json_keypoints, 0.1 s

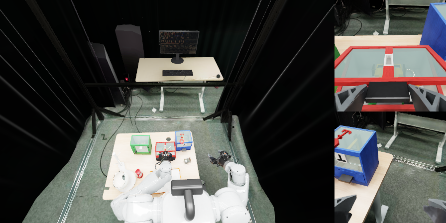R 361 -294 241, 78 24 -57, 30 -96 0, 79. L 417 83 158, 80 0 -61, -1 -100 -2, 44. Camera -57 72 1274, 64 -1 -77, -3 -100 -1
{"right": {"points": [267.1, -322.7, 310.1, 346.5, -246.4, 241.4, 375.6, -340.8, 241.3]}, "left": {"points": [322.0, 83.1, 230.4, 417.0, 51.0, 157.1, 417.8, 115.1, 158.1]}}

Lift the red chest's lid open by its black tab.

{"left": {"points": [336.8, 83.7, 253.7, 436.1, 73.6, 186.3, 436.1, 93.6, 186.3]}}
